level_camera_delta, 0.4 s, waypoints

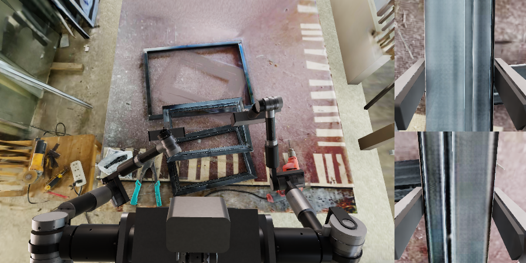R 243 1128 421, -1 99 11, 99 0 13, 41. L -121 1129 371, -5 95 32, 99 0 13, 41. Camera 1193, 1 95 32, 100 -1 0

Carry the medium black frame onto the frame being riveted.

R507506409501489500459 L514505376501490500459
